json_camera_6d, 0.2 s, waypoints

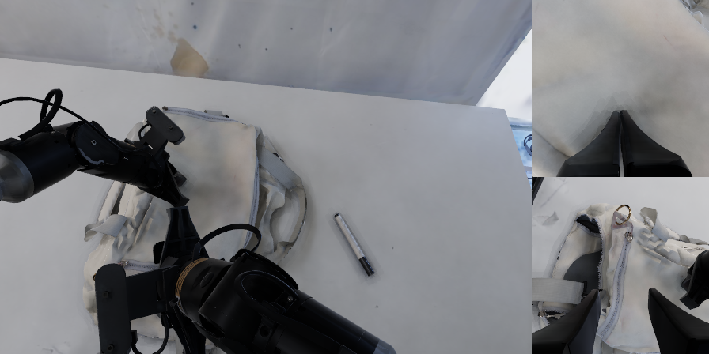R -125 124 424, -50 14 85, -14 -99 8, 44. L -163 4 610, 34 19 92, 69 61 -38, 0. Camera 640, 0 -54 -84
{"right": {"position": [-0.125, 0.124, 0.424], "rotation": [-0.852, 0.077, -0.517, -0.138, -0.987, 0.081], "gripper": 0.044}, "left": {"position": [-0.163, 0.004, 0.610], "rotation": [0.640, -0.765, -0.072, 0.692, 0.614, -0.381], "gripper": 0.000}}

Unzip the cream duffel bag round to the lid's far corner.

{"right": {"position": [-0.155, 0.125, 0.418], "rotation": [-0.805, 0.159, -0.571, -0.206, -0.978, 0.018], "gripper": 0.044}, "left": {"position": [-0.161, 0.014, 0.619], "rotation": [0.644, -0.763, -0.062, 0.686, 0.611, -0.394], "gripper": 0.000}}
